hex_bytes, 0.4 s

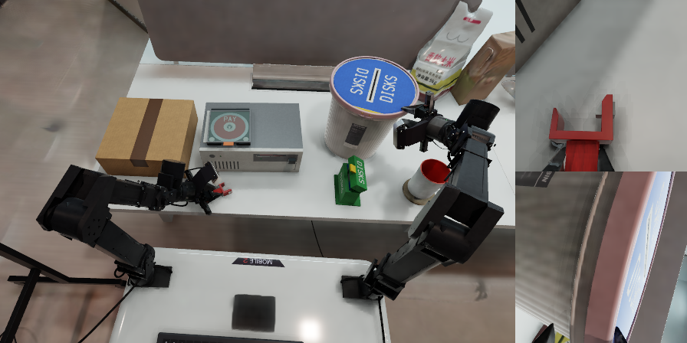R 402 612 575, -43 41 80, -22 -91 36, 31. L -123 849 466, 67 65 35, 46 0 -89, 20. Camera 864, 1 84 54, 100 -1 0

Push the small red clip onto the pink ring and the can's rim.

800800800800800800A88BA89597B185C8D15E9FF6
